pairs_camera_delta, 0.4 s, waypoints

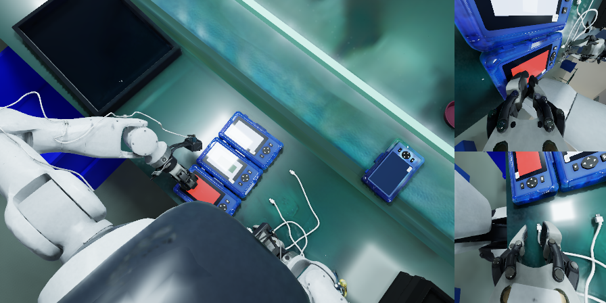R 76 263 938, -62 -35 70, 73 -60 34, 27. L -113 111 976, 56 59 58, 56 25 -79, 0. Camera 1020, 0 -24 -97

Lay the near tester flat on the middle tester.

R: position x=-8 y=-11 z=-2 rotation rx=-11.3 ry=-4.2 rz=+12.7 grip=-7 | L: position x=-13 y=-12 z=-5 rotation rx=+0.0 ry=-0.1 rz=+0.0
